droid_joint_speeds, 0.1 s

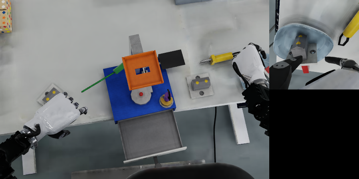R joints 58 -37 -12 76 -128 5 -33, 475 -333 79, 21 -38 -90, 89 46 2, 39, tips -15 115 193, -15 180 201, -26 128 150, -48 134 144, -69 139 137. L joints -24 55 -24 -100 130 12 -3, 326 186 114, -12 -43 -90, 69 -69 23, 64, tips 57 113 194, 59 198 201, 60 136 146, 80 139 136, 101 145 128. Camera 95 35 1181, 29 -1 -96, -5 -100 0

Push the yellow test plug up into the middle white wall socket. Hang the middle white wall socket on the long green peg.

[0.02, 0.06, 0.11, -0.12, 0.16, -0.04, 0.13, 0.54, 0.000, 0.000, 0.000, 0.000, 0.000, 0.000, 0.000, 0.000, 0.000, 0.000, 0.000, 0.000, 0.000, 0.000, 0.000, -0.07, -0.03, 0.00, 0.14, -0.02, -0.08, -0.02, 0.28, 0.000, 0.000, 0.000, 0.000, 0.000, 0.000, 0.000, 0.000, 0.000, 0.000, 0.000, 0.000, 0.000, 0.000, 0.000]
